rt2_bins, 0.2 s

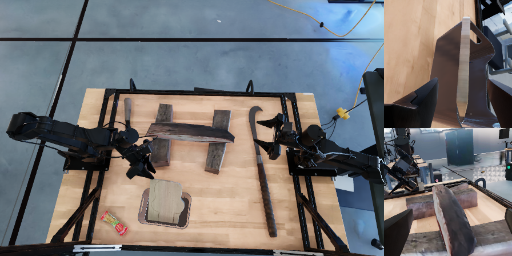R 67 -225 205, 26 97 -1, 96 -26 -10, 80. L -93 190 130, -54 -67 -51, -68 -1 74, 42. Camera -302 25 1027, 42 1 -91, 2 -100 0

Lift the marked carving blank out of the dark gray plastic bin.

0 124 134 130 123 137 135 109 118 126 120 128 129 128 145
